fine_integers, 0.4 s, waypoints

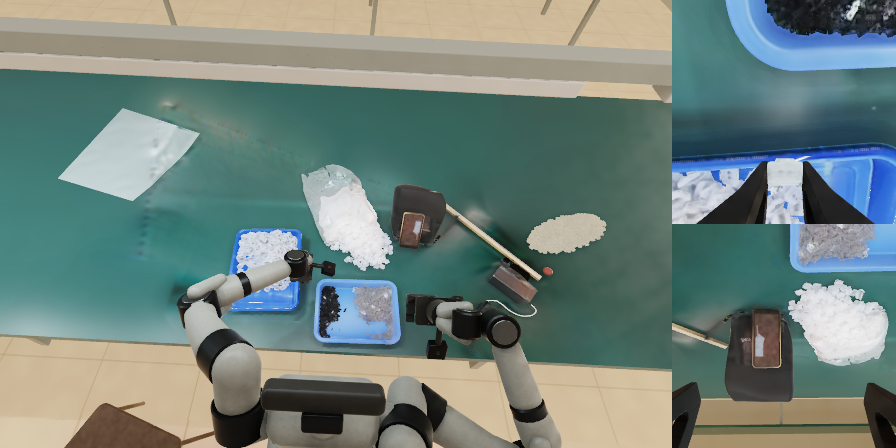R 278 -247 340, 55 2 -83, -2 100 1, 89. L 457 102 73, -1 -1 -100, -100 3 1, 18. Camera -92 -6 1215, 57 0 -82, 5 -100 3
27805,-24678,33964,-144,25566,243,8916,45728,10197,7273,21827,-22453,45,1829

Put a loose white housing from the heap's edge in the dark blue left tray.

27806,-24679,33962,-146,25565,234,8916,42019,14550,5919,21955,-22354,31,1520
